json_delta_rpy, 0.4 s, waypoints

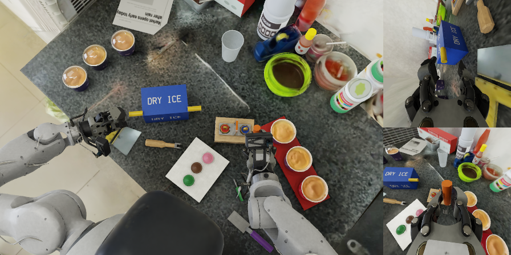R 485 -42 229, 76 53 -37, 60 -80 7, 20. L 321 363 90, 80 -58 -19, -35 -18 -92, 46. Camera 182 -13 1174, 22 15 -97, 56 -83 0

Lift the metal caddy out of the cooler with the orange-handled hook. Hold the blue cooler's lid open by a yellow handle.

{"right": {"position": {"x": -54.6, "y": -75.4, "z": -39.9}, "rotation": {"roll": -19.3, "pitch": 17.2, "yaw": 5.3}, "grip": 0.00}, "left": {"position": {"x": -14.9, "y": -50.4, "z": 0.6}, "rotation": {"roll": -10.8, "pitch": 24.7, "yaw": -0.9}, "grip": 0.41}}
